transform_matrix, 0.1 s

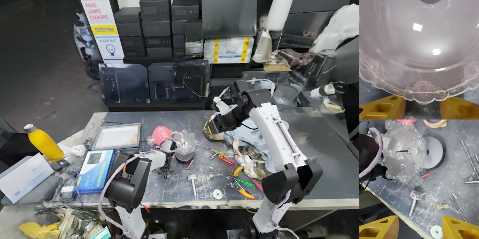R 343 -99 307, 24 48 -84, 46 -82 -34, 34. L 333 137 15, 31 6 -95, 17 -98 -1, 28. Camera -114 49 842, 70 0 -71, -3 -100 -3
right matrix: 0.857 0.455 0.241 0.343 0.302 -0.823 0.481 -0.099 0.418 -0.340 -0.843 0.307; gripper: 0.034
left matrix: 0.934 0.173 0.313 0.333 0.161 -0.985 0.063 0.137 0.319 -0.009 -0.948 0.015; gripper: 0.028

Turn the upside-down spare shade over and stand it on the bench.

right matrix: 0.851 0.463 0.248 0.339 0.303 -0.819 0.488 -0.099 0.429 -0.340 -0.837 0.312; gripper: 0.035
left matrix: 0.932 0.173 0.319 0.333 0.162 -0.985 0.061 0.137 0.325 -0.005 -0.946 0.016; gripper: 0.000
